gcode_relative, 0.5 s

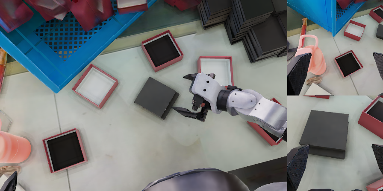R 269 -103 57, 49 66 -56, 81 -59 2, 82. L 163 281 265, 76 -30 -58, -36 -93 1, 82. Camera 111 34 714, 26 -6 -96, -23 -97 0

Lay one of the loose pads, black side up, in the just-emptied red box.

T1 G91 G1 X2.4 Y28.7 Z-2.9 A3.2 B-1.6 C-5.5 S82.2
